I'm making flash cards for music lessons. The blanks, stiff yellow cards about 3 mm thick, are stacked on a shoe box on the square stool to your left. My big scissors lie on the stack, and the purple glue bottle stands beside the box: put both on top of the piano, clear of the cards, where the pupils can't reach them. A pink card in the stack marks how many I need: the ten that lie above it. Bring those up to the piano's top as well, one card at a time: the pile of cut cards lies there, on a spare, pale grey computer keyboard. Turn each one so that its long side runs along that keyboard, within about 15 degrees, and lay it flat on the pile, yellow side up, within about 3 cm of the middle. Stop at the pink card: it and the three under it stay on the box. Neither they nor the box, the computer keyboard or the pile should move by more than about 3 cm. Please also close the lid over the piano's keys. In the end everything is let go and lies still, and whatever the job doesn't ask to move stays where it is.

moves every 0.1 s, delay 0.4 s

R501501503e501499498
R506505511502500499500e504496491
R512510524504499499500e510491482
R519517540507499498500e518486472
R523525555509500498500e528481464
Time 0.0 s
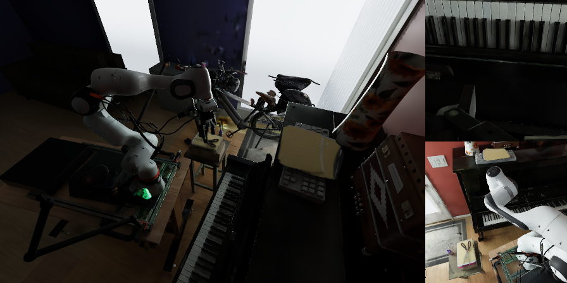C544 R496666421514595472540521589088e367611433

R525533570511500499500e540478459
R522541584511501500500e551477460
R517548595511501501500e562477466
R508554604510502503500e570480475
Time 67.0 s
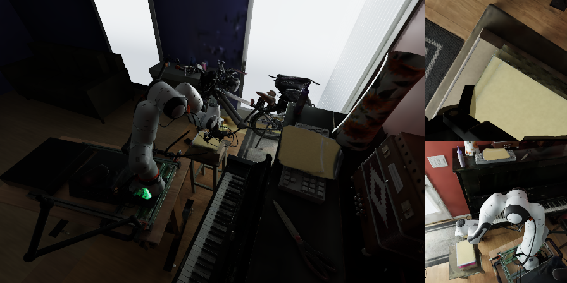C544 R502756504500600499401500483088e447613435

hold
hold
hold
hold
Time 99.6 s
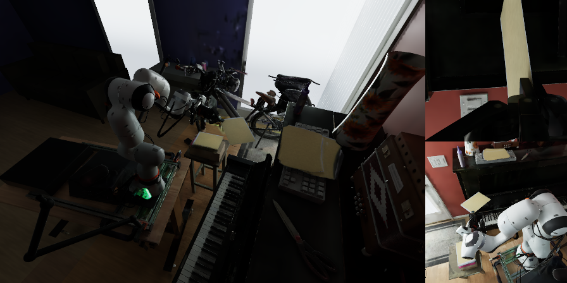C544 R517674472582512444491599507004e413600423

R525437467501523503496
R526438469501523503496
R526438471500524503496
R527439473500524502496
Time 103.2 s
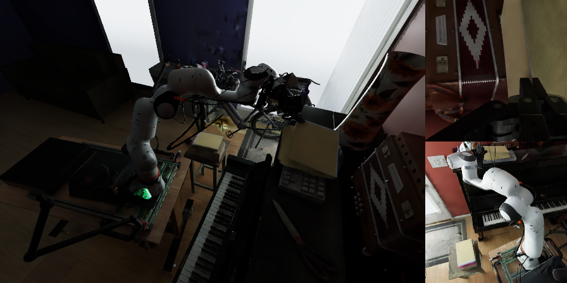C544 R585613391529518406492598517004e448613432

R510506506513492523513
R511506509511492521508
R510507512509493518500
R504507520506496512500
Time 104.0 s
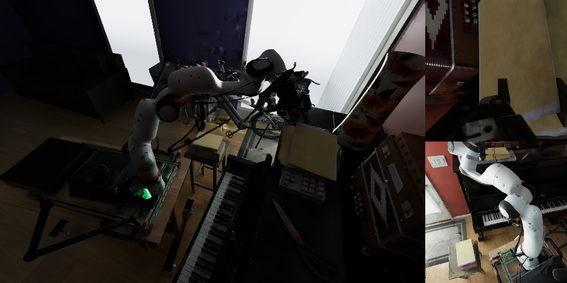C544 R586615389529544415455585529040e452615430

R469495542502498498515
R460493540502498496514
R456498541501497495514
R455504542501496494509
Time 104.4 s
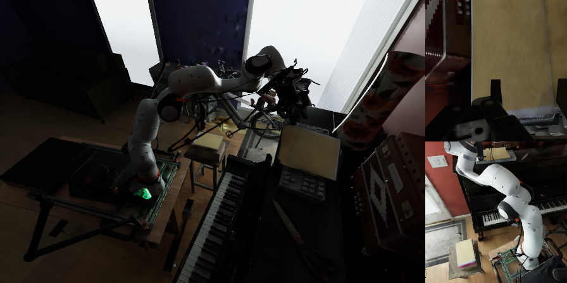C544 R585615396529547416451582529050e451615431

R457510543500495494507
R461515545499495493504
R465517546498494493505
R468518546498494492505
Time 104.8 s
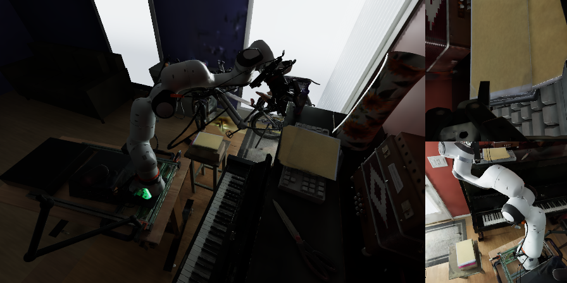C544 R578611407534545417453584527070e444611432

R470518546498494492505
R471517545498494492505
R473516542497494492500
R477512530498496494500
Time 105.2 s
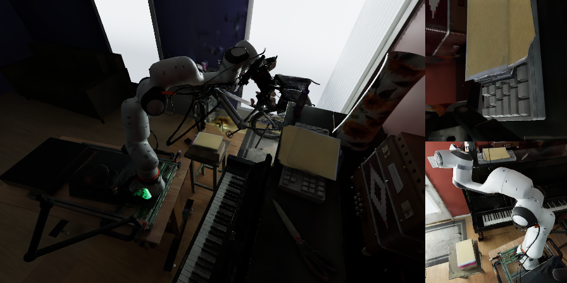C544 R570612420543541419458588522079e433605429

R479511525499497495504
R481509520499498495500
R483508519499498495500
R484507518499499495500
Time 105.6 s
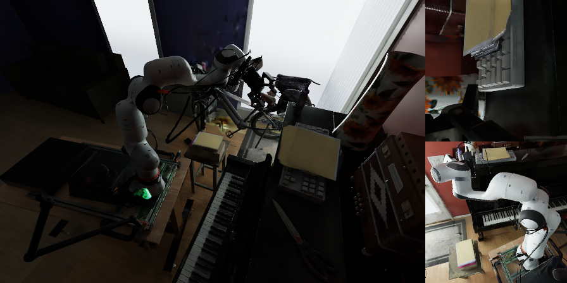C544 R565616434551534421462591516084e427603428

R485507516500499496500
R486506513500500497500
R487505511500500497500
R487504509500500497500
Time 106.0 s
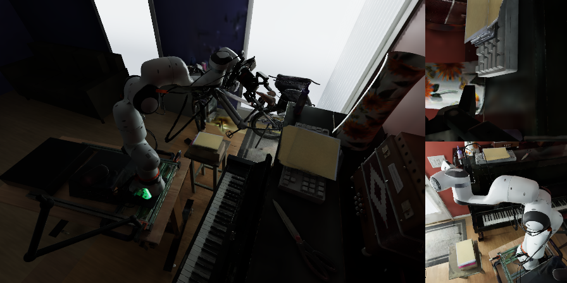C544 R562617440556531423465593512088e424602427

R487504509500500497500
R487504509500500497500
R489504507
R490503505
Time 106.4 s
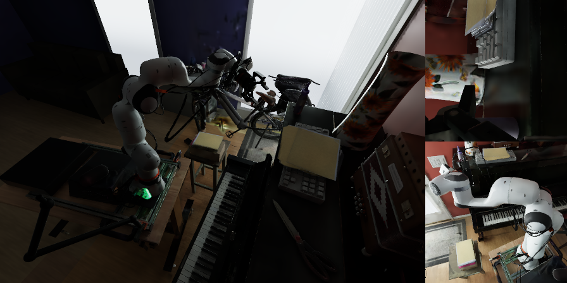C544 R560618444558529424467594511088e423602427

R491503503
R491503502
R491503502
R491502502
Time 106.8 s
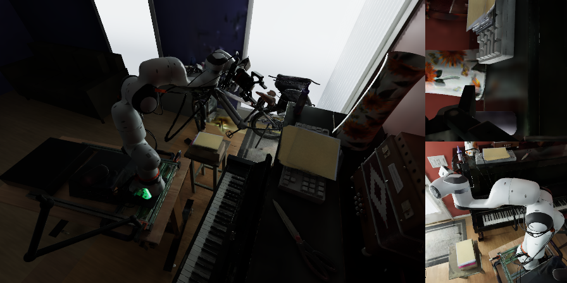C544 R559619446560528425468594510088e422602426

R492502501
R494501500
R497501499
hold
hold
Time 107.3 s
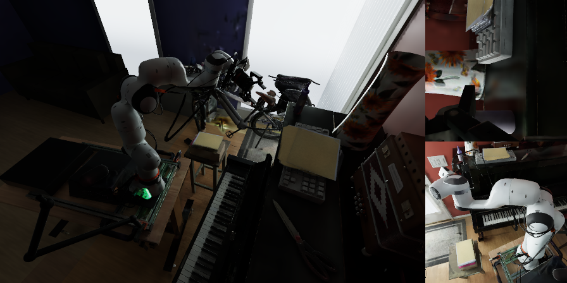C544 R558619447560528425469595510088e422602426

hold
hold
hold
hold
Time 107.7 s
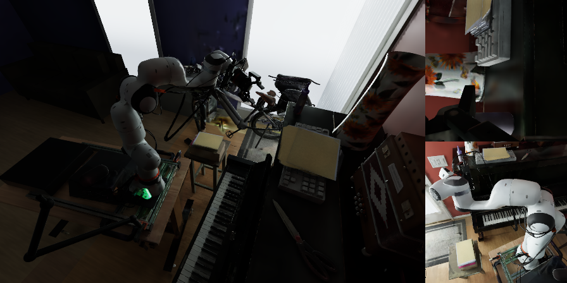C544 R557620447559527424470595511088e421602426

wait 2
R503509505500499502500e503501503
R506534518499495509500e506502507
R509574536499489519500e511504512
R509621555501482531500e518507518
R507601545501485526500e516506515
R499625551503482532500e521508517
R485653558506478540500e527511516
R486622545506482532500e522509510
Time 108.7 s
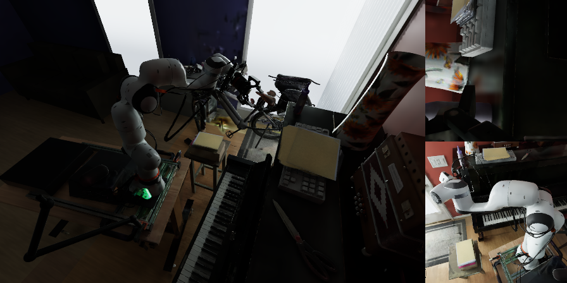C544 R557631452561532427461592508088e422602427

R471641547510481536500e529511510
R479596532509487526500e521508505
R458620541514484534500e527511504
R437636551519482539500e533514502
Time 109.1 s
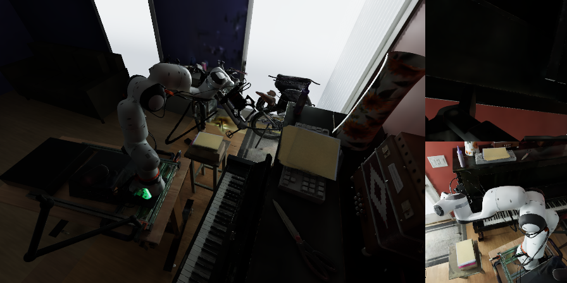C544 R555670468559553439433574499088e428604433

R447606541517486531500e527512500
R437605543520488532500e532514498
R429595546524489532500e534516494
R421589551528490532500e535517490
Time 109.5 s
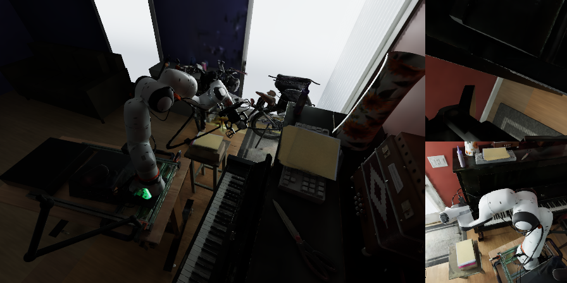C544 R545707480547575453413549492088e435607435

R426572548528493528500e534516487
R442550540525496521500e528514486
R464528530519498514500e520510488
R484511519513500508500e512506490
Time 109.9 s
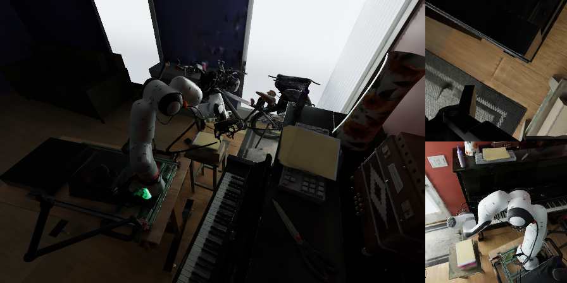C544 R523740493523594474403520486088e443611436

R497501513508500504500
R503496510506501502500
R504495509506501501500
R504496509506501501500
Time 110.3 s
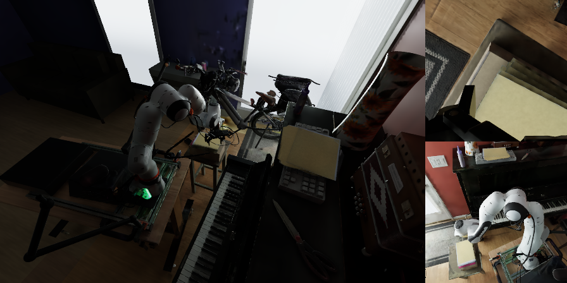C544 R504757502503600493401502483088e450615433

R505496508505501501500
R504497505504500501500
R503499503
R501500503
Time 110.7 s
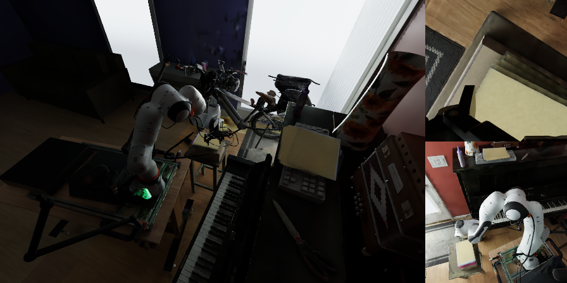C544 R503758503501600496401500483088e451616433

R500501502
R499501502
hold
hold
